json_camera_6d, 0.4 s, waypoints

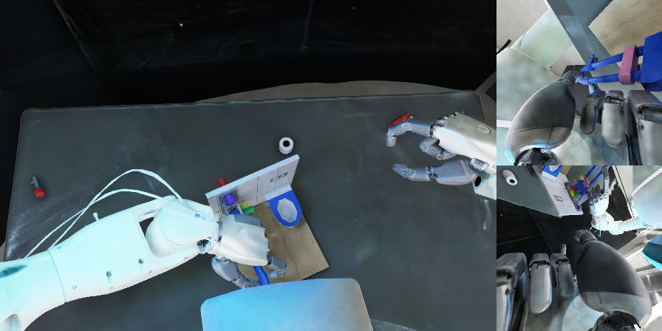R 248 -18 745, -78 23 59, 20 97 -12, 31, tips -43 -75 199, -39 -113 198, -20 -77 98, -1 -80 91, 17 -86 81. L 28 217 853, 24 65 72, 90 -42 8, 26, tips -46 80 195, -44 114 195, -20 75 101, 1 78 94, 18 84 83. Camera 1037, 0 -33 -94
{"right": {"position": [0.248, -0.018, 0.745], "rotation": [0.598, -0.025, 0.801, 0.197, 0.973, -0.117], "gripper": 0.031, "thumb": [-0.043, -0.075, 0.199], "index": [-0.039, -0.113, 0.198], "middle": [-0.020, -0.077, 0.098], "ring": [-0.001, -0.080, 0.091], "little": [0.017, -0.086, 0.081]}, "left": {"position": [0.028, 0.217, 0.853], "rotation": [-0.358, -0.631, 0.689, 0.903, -0.422, 0.083], "gripper": 0.026, "thumb": [-0.046, 0.080, 0.195], "index": [-0.044, 0.114, 0.195], "middle": [-0.020, 0.075, 0.101], "ring": [0.001, 0.078, 0.094], "little": [0.018, 0.084, 0.083]}}

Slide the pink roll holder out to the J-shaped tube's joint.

{"right": {"position": [0.248, -0.018, 0.745], "rotation": [0.599, -0.023, 0.801, 0.197, 0.973, -0.119], "gripper": 0.033, "thumb": [-0.043, -0.076, 0.199], "index": [-0.039, -0.113, 0.198], "middle": [-0.020, -0.077, 0.098], "ring": [-0.001, -0.080, 0.091], "little": [0.017, -0.086, 0.081]}, "left": {"position": [0.019, 0.186, 0.824], "rotation": [-0.370, -0.664, 0.649, 0.905, -0.415, 0.091], "gripper": 0.029, "thumb": [-0.045, 0.081, 0.195], "index": [-0.044, 0.113, 0.195], "middle": [-0.020, 0.075, 0.101], "ring": [0.000, 0.078, 0.094], "little": [0.018, 0.084, 0.083]}}
